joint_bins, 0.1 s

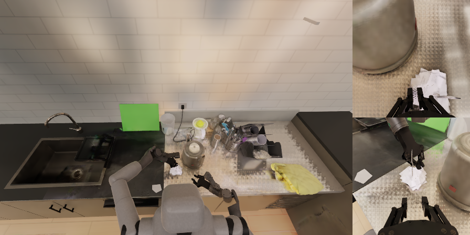R joints -32 29 6 -126 15 18 39, 344 -117 138, 60 72 -34, 77 -64 0, 27. L joints -76 29 100 -66 -49 13 -48, 494 10 54, 1 -66 -75, -100 -1 0, 9. Camera -90 47 1247, 69 -3 -72, -3 -100 2

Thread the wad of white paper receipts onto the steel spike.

128 128 128 128 128 128 128 96 129 128 128 129 129 127 128 0
